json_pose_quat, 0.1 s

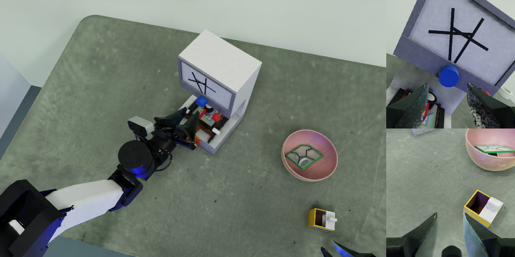R 244 -284 110, 63 51 -58, 61 -79 -3, 25. L 465 94 183, 92 -40 0, -34 -79 51, 42. Camera 159 7 787, 40 10 -91, 24 -97 -1
{"right": {"position": [0.244, -0.284, 0.110], "rotation": [0.162, -0.844, -0.281, -0.428], "gripper": 0.025}, "left": {"position": [0.465, 0.094, 0.183], "rotation": [0.322, 0.707, 0.043, 0.628], "gripper": 0.042}}

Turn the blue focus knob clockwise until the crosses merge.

{"right": {"gripper": 0.026}, "left": {"position": [0.465, 0.093, 0.181], "rotation": [0.322, 0.709, 0.039, 0.626]}}
